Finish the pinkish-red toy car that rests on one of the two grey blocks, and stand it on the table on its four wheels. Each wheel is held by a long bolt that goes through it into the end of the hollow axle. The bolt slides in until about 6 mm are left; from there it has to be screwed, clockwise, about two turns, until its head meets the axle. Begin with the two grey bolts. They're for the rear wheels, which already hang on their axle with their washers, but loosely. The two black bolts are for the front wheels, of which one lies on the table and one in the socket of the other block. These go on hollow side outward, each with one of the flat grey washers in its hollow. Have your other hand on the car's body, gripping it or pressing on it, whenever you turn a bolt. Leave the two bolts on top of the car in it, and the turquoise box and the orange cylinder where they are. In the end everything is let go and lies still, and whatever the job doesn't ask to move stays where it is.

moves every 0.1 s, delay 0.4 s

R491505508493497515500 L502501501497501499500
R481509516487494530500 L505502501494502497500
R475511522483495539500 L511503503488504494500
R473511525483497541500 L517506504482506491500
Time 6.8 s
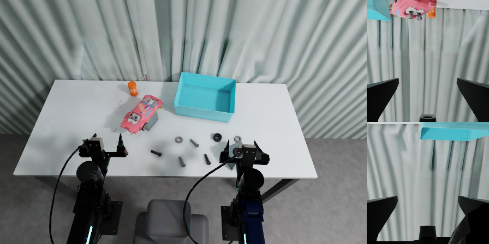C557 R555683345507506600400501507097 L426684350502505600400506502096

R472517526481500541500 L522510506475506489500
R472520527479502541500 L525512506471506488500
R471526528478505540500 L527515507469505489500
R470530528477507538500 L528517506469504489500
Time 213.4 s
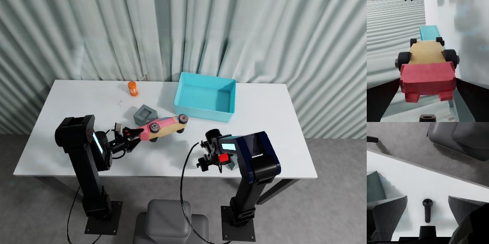C557 R534741341499600504405500470065 L453717369581515556479598504091

R487495519523525506500
R495495512512513504500
R500498505504505501500
hold
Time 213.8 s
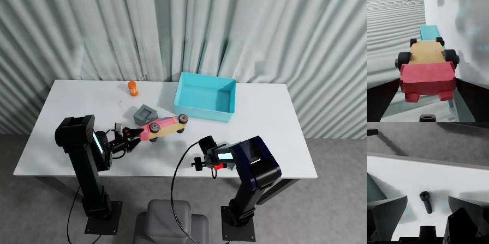C557 R530742344504596528400505496065 L453717369581515556479598504091

hold
hold
hold
hold
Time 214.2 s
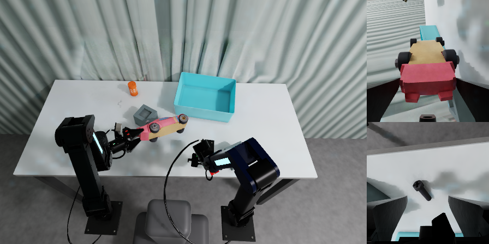C557 R527741348506591541401500512065 L453717369581515556479598504091

R504502503507488502500
R508505506513475503500
R508499509520467503500
R504490513525463501500
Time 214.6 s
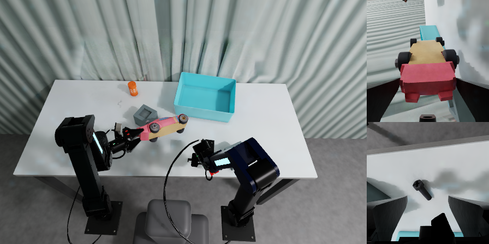C557 R527741348506591542401500513065 L453717369581515556479598504091

R499489511519475500500
R495490509511486500500
R495494505504495501500
R497498501
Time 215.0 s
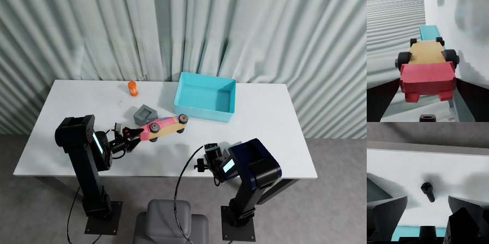C557 R532743348491584554401497487065 L453717369581515556479598504091

R497499500
R498499500
hold
hold
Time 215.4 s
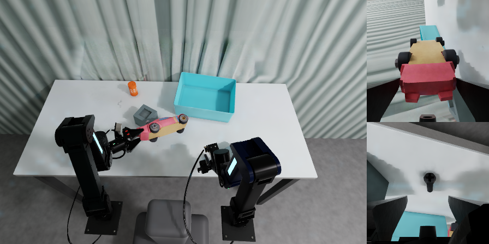C557 R532741350482577562404500472065 L453717369581515556479598504091

hold
hold
R500508499500499500479
R500515498500499500479
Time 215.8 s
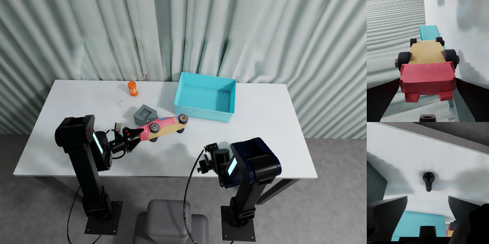C557 R532741350481576562404500471065 L453717369581515556479598504091

R500513499501499500488
R500508502
R500507502
R500508501
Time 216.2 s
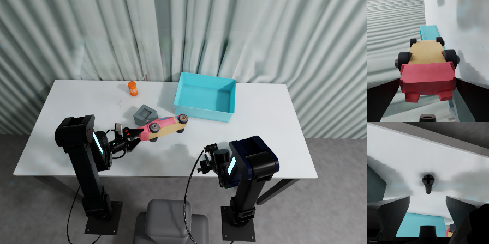C557 R532743350481577561404499471052 L453717369581515556479598504091

R500506501
R500506501
R500506500
R500507499
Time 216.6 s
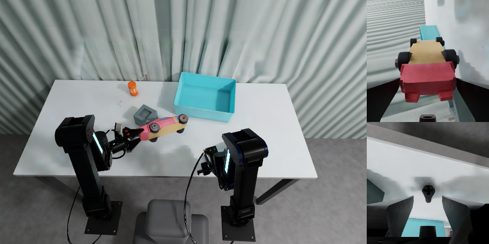C557 R532747350480577561405500470045 L453717369581515556479598504091

R500505500
R500502500
hold
hold
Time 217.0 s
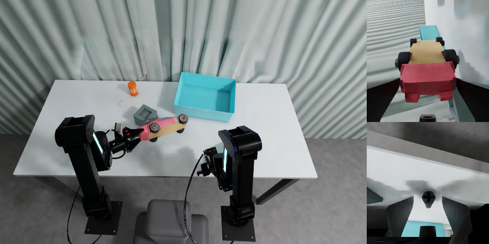C557 R532750350480576562405500470045 L453717369581515556479598504091

hold
R500500499500499500460
R500500499500499500460
R500501499499500500468
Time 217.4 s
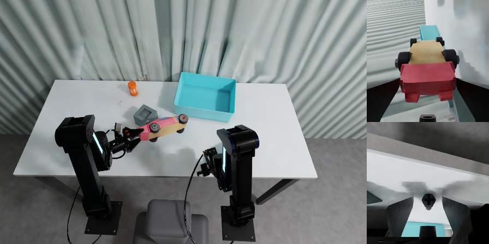C557 R532751350480576562405500470045 L453717369581515556479598504091

R500501500499500500480
R500501500499500500480
R500501499500500500480
R499486501498503504490
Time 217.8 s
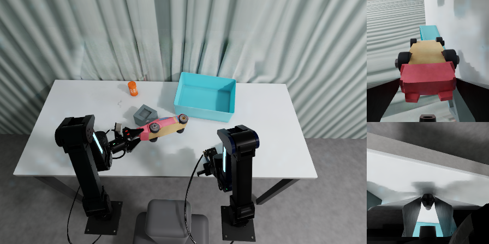C557 R532751350480576562405500469021 L453717369581515556479598504091

R498472505497506508490
R495466511492515518490
R493471511486522526490
R491470515481531536490
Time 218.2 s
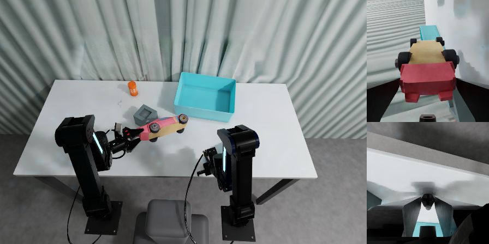C557 R532750350480576562405499470021 L453717369581515556479598504091

R491467517478536543490
R491460518475539547490
R491455517473539547490
R487453520471539546490
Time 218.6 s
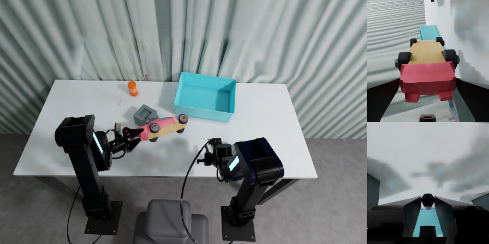C557 R530737356473575561404474490021 L453717369581515556479598504091

R483453522469538546490
R477456528467538545490
R472457534465537544490
R467461536462536542490
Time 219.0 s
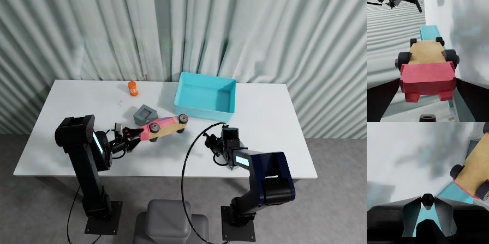C557 R526721364458572555439433543021 L453717369581515556479598504091

R464462536460535541490
R466471530462531536490
R470479524465527532490
R478495516473519523490
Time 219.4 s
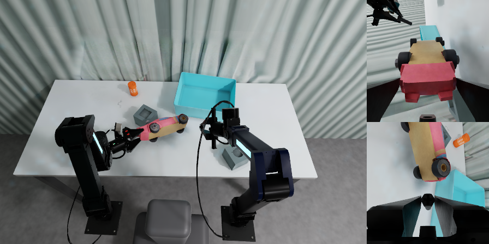C557 R516704375444567549505443582021 L453717369581515556479598504091

R483506511481513516490
R490507506490507508490
R495500504496504504490
R498496503
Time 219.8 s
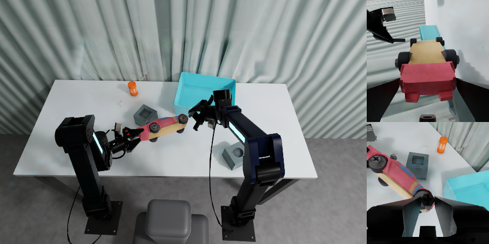C557 R503694387433561543552498585021 L453717369581515556479598504091

R499497502
R499498502
R499498502
R499498502
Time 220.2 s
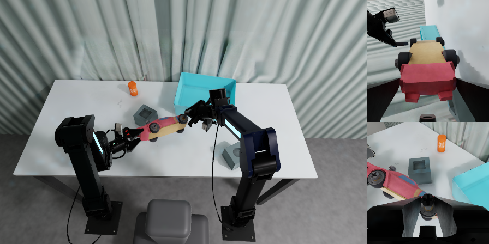C557 R501696388432560542557509581021 L453717369581515556479598504091

hold
hold
hold
hold
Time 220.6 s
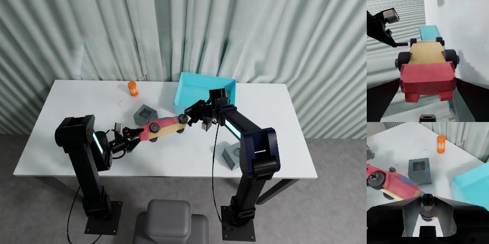C557 R500695388432560542558509581021 L453717369581515556479598504091

hold
R499503500
R498506500498499501490
R498509501
R498509500
R499507500
R498508500
R498508500
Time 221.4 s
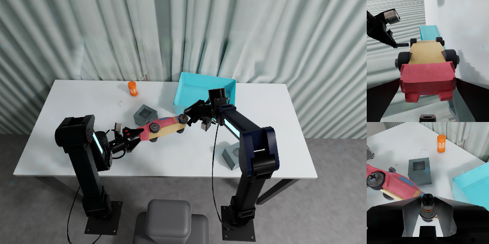C557 R500697388431560541557510581021 L453717369581515556479598504091

R498508500
R498507500
R498507500
R499507500
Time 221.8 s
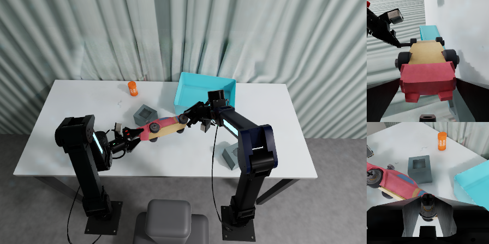C557 R500700389431560541557511581021 L453717369581515556479598504091

R499508500
R499505500
R499503500
hold
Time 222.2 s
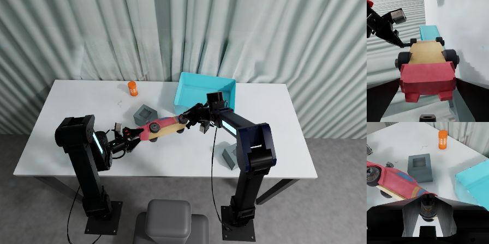C557 R499703389431560540557511581021 L453717369581515556479598504091

hold
hold
R500501500500500500519
R500500500500500500519
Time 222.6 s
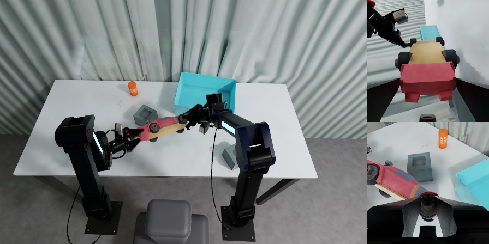C557 R499704389431560540557511581021 L453717369581515556479598504091

R500500500500500500516
hold
hold
hold
hold
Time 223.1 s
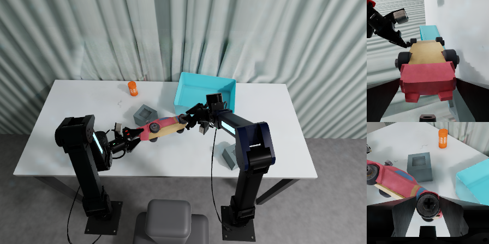C557 R499704389431560540557511581038 L453717369581515556479598504091

R500501499506486487500
R500503499512472474500
R501505497515463466500
R503509493514460464500
R504510492513457465500
R505510493511455467500
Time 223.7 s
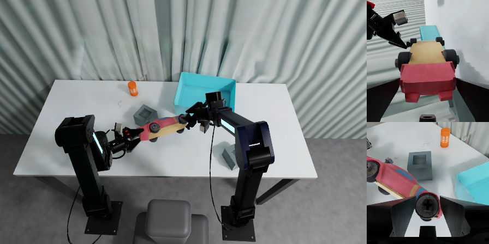C557 R498703390433566536546498589038 L453717369581515556479598504091

R506510493508453469500
R506509492506452470500
R507509492504450471500
R508509494503449471500
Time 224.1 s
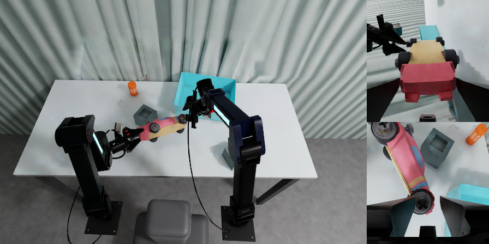C557 R498705390448583521498474597038 L453717369581515556479598504091

R508507494501467481500
R507504493499485491500
R506501497500496497500
R505500500
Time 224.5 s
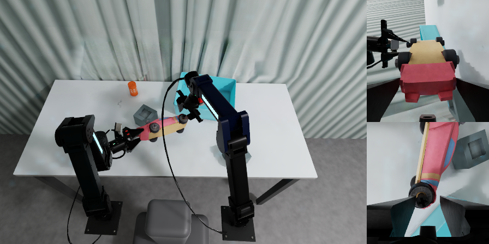C557 R498707390472596506437477574039 L453717370581516556479598504091

R504500501
R503498501
R502498501
hold
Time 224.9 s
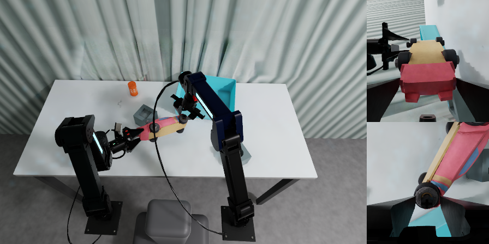C557 R499709388482598501421485559039 L453717370581516556479598504091

hold
hold
hold
hold
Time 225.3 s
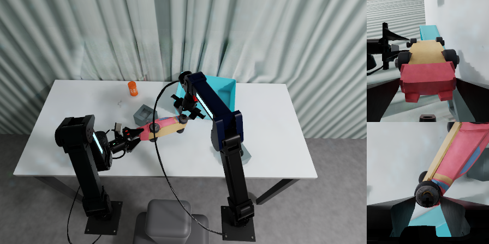C557 R500708388482598502420485559039 L453717369581515556479598504091

R501500500499500500461
R501500499499500500461
R501501499499500500475
R500503499499500499482
R500503499499500500482
R500504499499500500482
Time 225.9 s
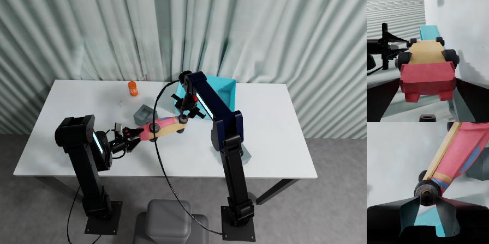C557 R500708389482598502420485559022 L453717369581515556479598504091

R500504499495524500490
R500503500491547501490
R500503500489562501490
R499502500488566502490
R499501500488567502490
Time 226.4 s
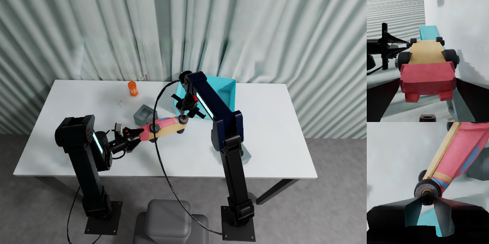C557 R500708388482598501425486564018 L453717369581516556479598503091

R499501500488568502490
R499501499488568502490
R498500499488568502490
R498500499488568503490
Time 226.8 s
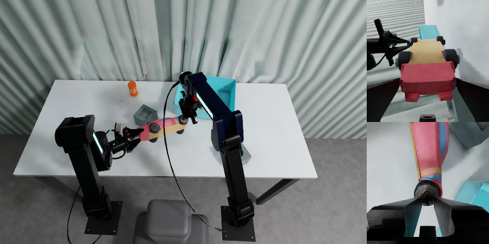C557 R500709388483599501481495598018 L453717369581516556479598503091

R498499499488568503490
R498499500492544502490
R498499500496521501490
R497500499499506501490 L501501499
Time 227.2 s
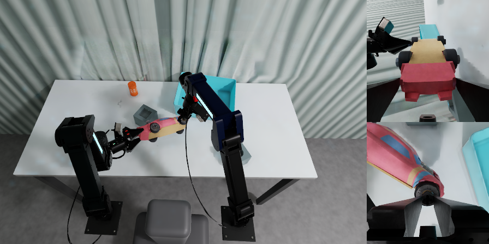C557 R499709388483599502559509580018 L453717370581516557478598504090

R498501499 L501502498
R498500500 L501501498
R498499500
R498499500
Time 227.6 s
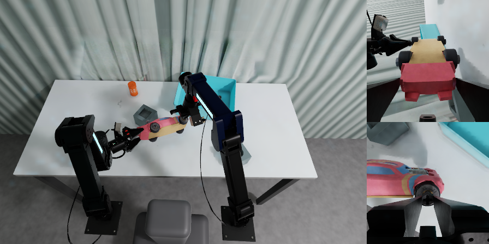C557 R499709389483599502589514543018 L453716370581515557478598505090

hold
hold
hold
hold
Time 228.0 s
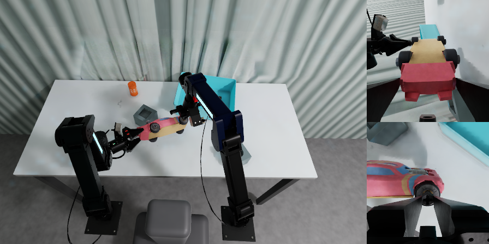C557 R499709388483599502590514542018 L453717370581515557478598504090

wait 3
R499499500500500500521
R499498500500500500521
R500497500500500500518
R503498499 L495502506500496501490
R503499498507457498500 L494503509500494502490
R504500498515413496500 L495502507500496501490
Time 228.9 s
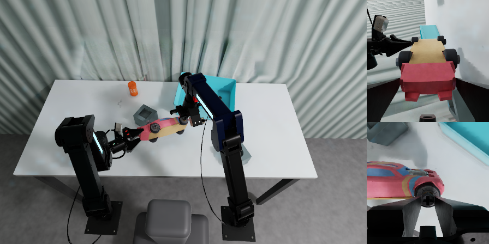C557 R499709389483598502590515542028 L453716369583515554479598505090

R504501499520385495500 L497502503
R504500500522378495500
R504501499522376495500
R505502499523375494500
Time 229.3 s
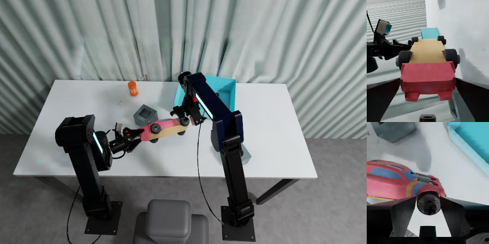C557 R498708388482598503573512567039 L453716369583515555479598505090

R505502499523375494500
R505502501523375494500
R505502501524375494500
R504502501524375495500
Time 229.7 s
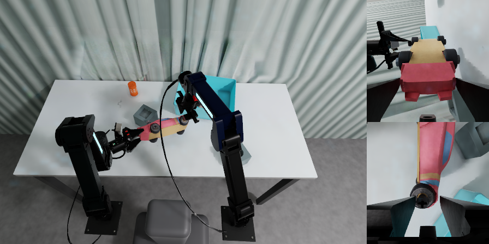C557 R499708388481598501426485566039 L453717369582515555479598505090

R503500502524375496500
R502498503524375496500
R501498502524374496500
R501498502523374496500
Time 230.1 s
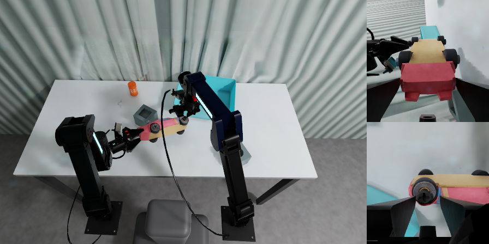C557 R500709388483599500433489427039 L453717369582515555479598505090

R501498501523374496500
R502499501523375496500
R502499500515419497500
R503499500507462498500
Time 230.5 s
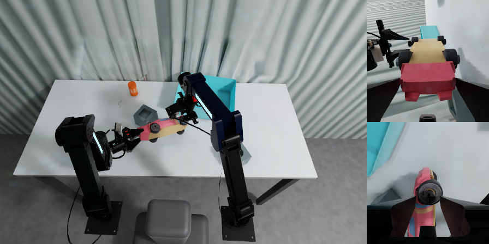C557 R499709389483599502556511418039 L453717369582515555479598505090

R503499500501489499500
R503499500500497499500
R503500499
R503502498
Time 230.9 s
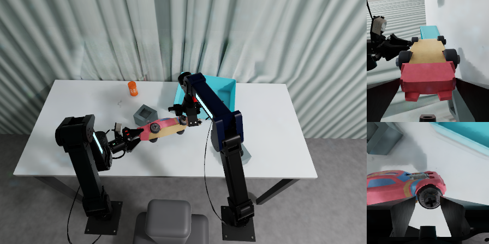C557 R498709389482598503595516528039 L453717369582515555479598505090

R503501498
R503501499
R502501500
hold
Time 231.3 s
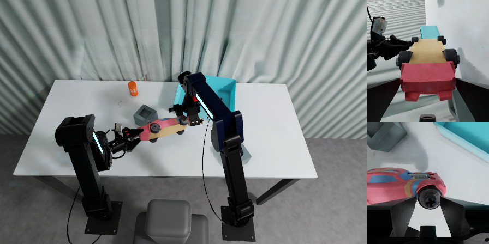C557 R498708389482598503593516534039 L453717369582515555479598505090

hold
hold
R501501498500500501500
R503503496500500503500
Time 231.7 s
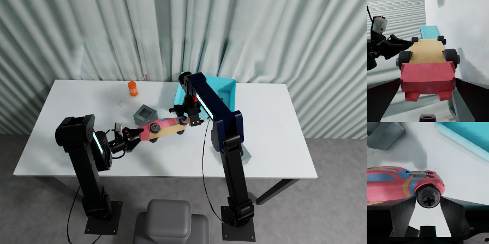C557 R499708389483598502593515534039 L453717369582515555479598505090

R502501498
R499497502
R497497502
R497498501
R497498501
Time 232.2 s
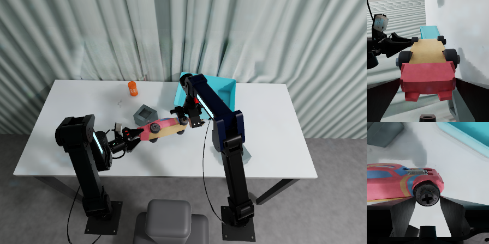C557 R500710387482598501593516534039 L453717369582515555479598505090

R497498500
R498498500
R499498500
hold
R500500500500500500461
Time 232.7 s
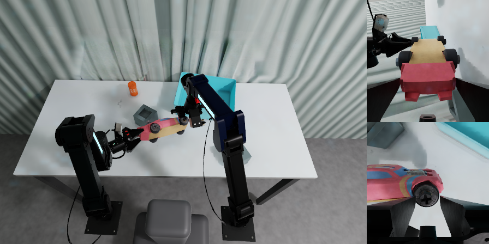C557 R500710388481598502593517534039 L453717369582515555479598505090

R500500500500500500461
R500500500500500500475
R500500500500500500481
R500500500500500500481
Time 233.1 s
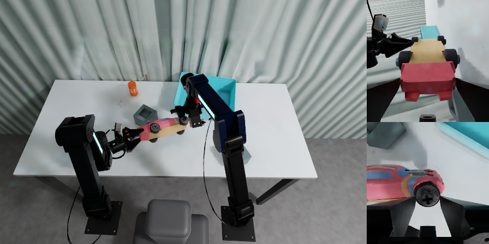C557 R500709388481598502592518534025 L453717369582515555479598505090

R500500500500500500481
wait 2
R500500500495523500490
R500500500490546501490
R500501500487562502490
R500503500486566502490
R499504500486567502490
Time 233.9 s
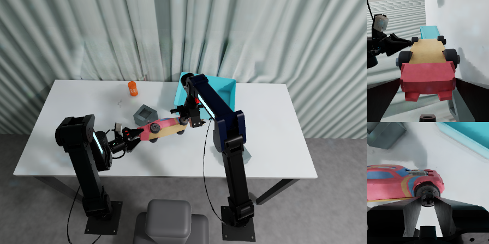C557 R500709388480598502593518531020 L453717369582515555479598505090

R499504500486567502490
R499504500486567502490
R499504500486567502490
R499503501487567502490
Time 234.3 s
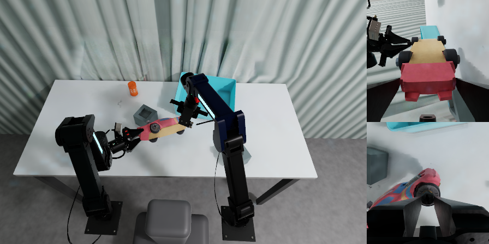C557 R500709388481598503590519461019 L453717369582515556479598505090

R499503501487567502490
R499503501487567502490
R499503501486567502490
R499503501486567502490
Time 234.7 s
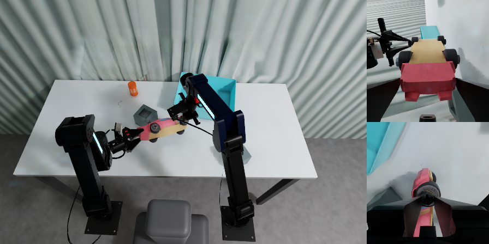C557 R500709388482598502533508406019 L453717369582515555479598505090

R499503501487567502490
R499502501487567502490
R500502502487567502490
R500501502487567502490
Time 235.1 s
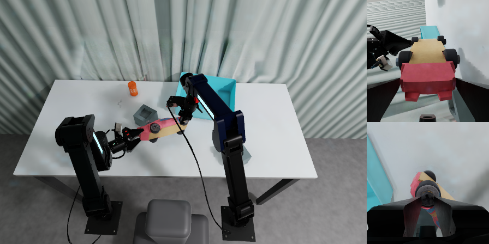C557 R501710388482598501454493412019 L453717369582515555479598505090

R500501502487567502490
R500501502487567502490
R500501502487567502490
R500501502487567502490
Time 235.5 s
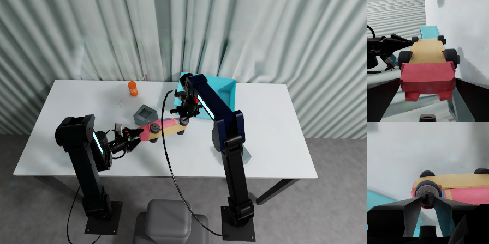C557 R501710387482598501403482485019 L453717369582515555479598504090

R500501502487567502490
R500501502487567502490
R500501502487567501490
R500500501487567501490
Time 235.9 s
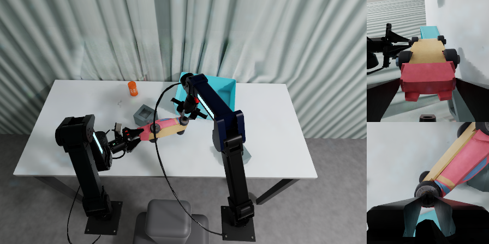C557 R501710387481598500417484554019 L453717369582515555479598505090

R501500501487567501490
R500501501487567501490
R500501501487567501490
R500501501487567501490
